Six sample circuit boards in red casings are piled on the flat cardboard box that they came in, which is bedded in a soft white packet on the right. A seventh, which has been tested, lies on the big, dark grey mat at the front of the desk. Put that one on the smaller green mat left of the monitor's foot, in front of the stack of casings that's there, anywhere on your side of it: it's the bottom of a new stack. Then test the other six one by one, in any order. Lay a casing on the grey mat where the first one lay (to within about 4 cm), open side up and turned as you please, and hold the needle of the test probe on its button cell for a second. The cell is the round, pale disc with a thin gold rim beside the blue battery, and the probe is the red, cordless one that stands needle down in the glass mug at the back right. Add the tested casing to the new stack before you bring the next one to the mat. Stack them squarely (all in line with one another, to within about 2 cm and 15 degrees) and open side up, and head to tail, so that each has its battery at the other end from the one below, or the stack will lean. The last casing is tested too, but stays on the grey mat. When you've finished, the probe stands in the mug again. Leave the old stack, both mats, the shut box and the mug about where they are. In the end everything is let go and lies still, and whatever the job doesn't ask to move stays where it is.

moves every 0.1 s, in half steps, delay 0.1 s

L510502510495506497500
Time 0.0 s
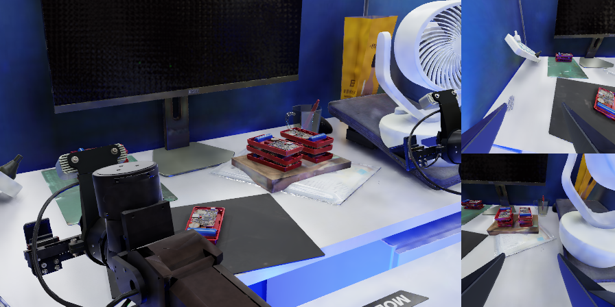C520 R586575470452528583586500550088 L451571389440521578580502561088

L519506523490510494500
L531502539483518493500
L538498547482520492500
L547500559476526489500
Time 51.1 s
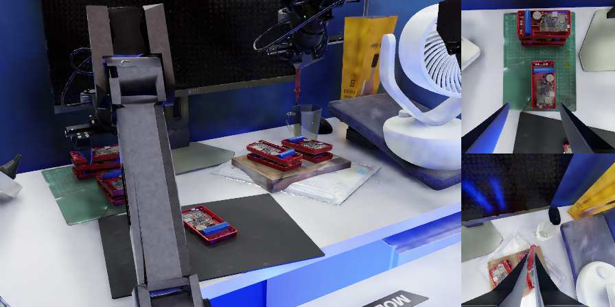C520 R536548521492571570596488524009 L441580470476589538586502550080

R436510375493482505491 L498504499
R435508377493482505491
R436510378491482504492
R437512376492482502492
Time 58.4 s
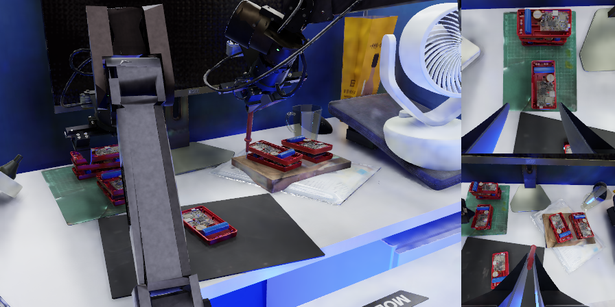C520 R513555473477575562592496539009 L441582468476590537586502550080

R565468620511524504491 L560492460504496500500
R564468622511522504492 L579480455510496503500
R562472621511522504492 L592484444511494504500
R560472620511522504492 L596492438511494504500
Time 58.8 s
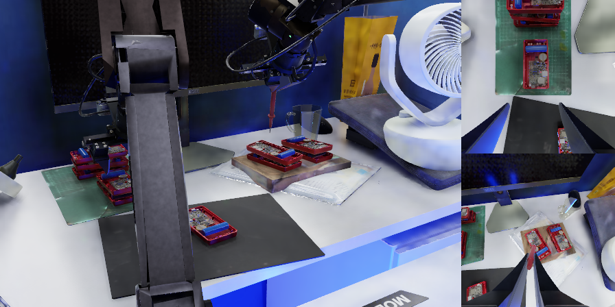C520 R526551497487570570597495523009 L456582458476589538586502551080

R559474622511522504492 L598498434510492503500
R559480622511522504492 L600500435510492503500
R557482621510522503492 L596504438509490505505
R556480620511522504492 L591506437509490505505
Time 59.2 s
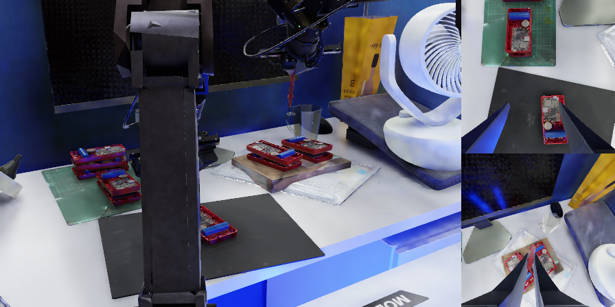C520 R538547520497565576600497506009 L476584445474588541585502552082

R549486604510518503492 L574508448509490505505
R541492588508516502492 L560506456508492502500
R528498567505512503492 L541504468507492504500
R520502549505508503492 L533502475505492503500
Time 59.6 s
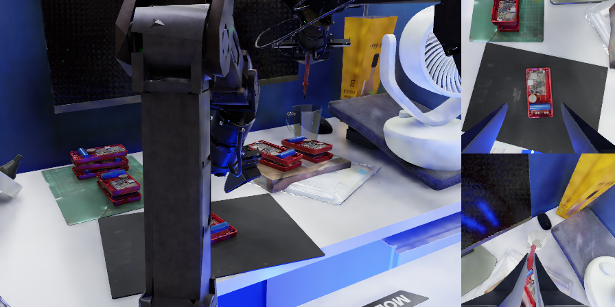C520 R547546539506561579600499493009 L491586435472586543585501553086

R512504535503504502492 L522502482505494503500
R507504527503502502492 L513500485503494502500
R503502515 L504496493
R498498508 L499496497
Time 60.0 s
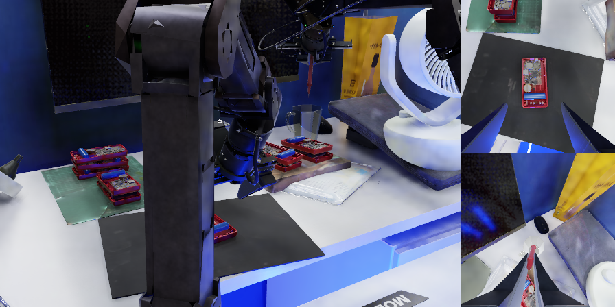C520 R550547543508560579600499491009 L495587433471585543584501555086

R496498502 L495496497
R495498501 L494496499
R496498502 L494496499
R496498502 L495496497
R496498502 L495496497
R496498502 L496496500
R496498502 L496496500
R496498502 L496494500
R496498500 L496494500
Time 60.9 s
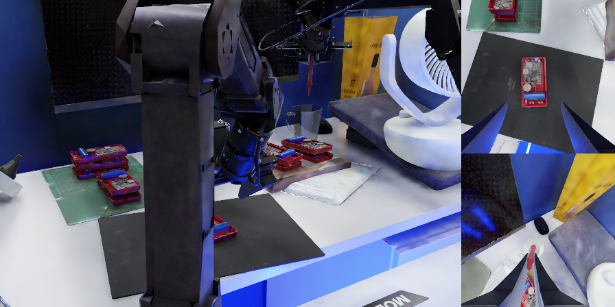C520 R550547544508560580600499491009 L495587433471585543583500555086

L496496500
L494496499
L494494499
R500520504497500501492 L497494498
R500542507496500500492 L496496500
R500574512490500501492 L489514507
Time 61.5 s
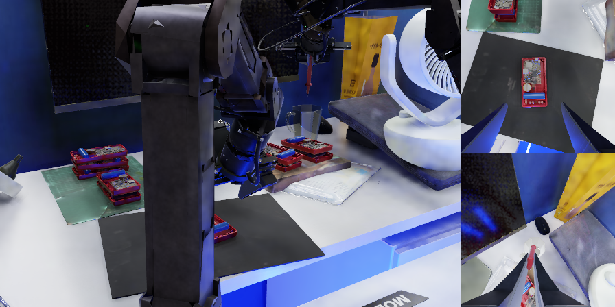C520 R549550544507561579600499492009 L495587433471585543583500555086

R501592514486502501492 L481532517502498504500
R503588515487502502492 L474552524504498505493
R500580512490502501492 L475558532504500505493
R498560508495502501492 L480548530504500505495
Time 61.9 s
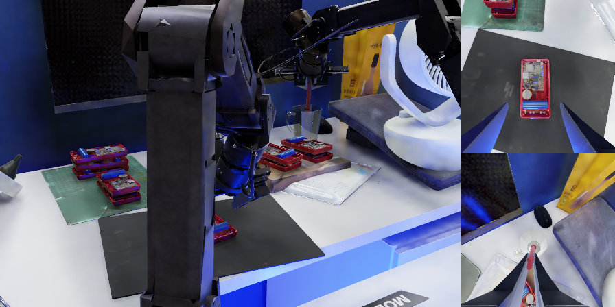C520 R549567546508567574600498491009 L491596436469584544582501557080

R500546504 L483536525
R501532503 L489524519
R501526503 L489520515
R500516500 L495512509
